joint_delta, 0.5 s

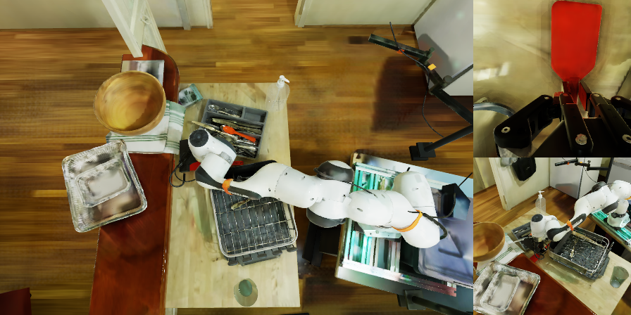R joints 16 64 -35 -58 34 114 147, 781 -40 30, 2 0 -100, 29 -96 1, 15. Camera 565 249 1239, 7 -28 -96, -97 -26 0

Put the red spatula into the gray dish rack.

R509397469525468380520485
